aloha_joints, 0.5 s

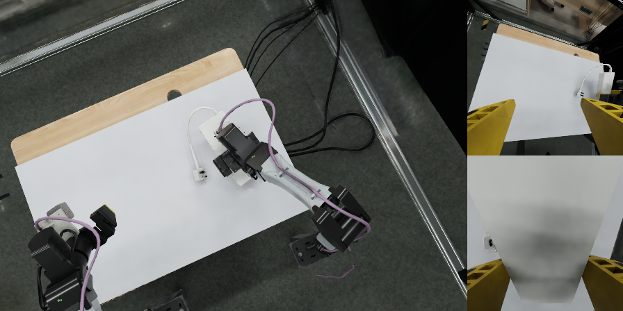R joints 23 97 64 -36 1 10, 349 -137 84, 35 13 -93, 23 -97 -5, 86. L joints 7 69 75 -58 15 -11, 310 271 272, 62 -19 -76, 10 -94 32, 94. Camera 125 -34 1295, 18 -8 -98, -42 -91 0
[0.117, 1.211, 1.307, -1.005, 0.262, -0.191, 1.00, 0.397, 1.688, 1.123, -0.629, 0.017, 0.166, 0.91]

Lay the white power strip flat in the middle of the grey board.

[0.048, 1.159, 1.103, -0.659, 0.383, -0.452, 1.00, 0.395, 1.563, 0.941, -0.206, -0.006, -0.179, 0.47]
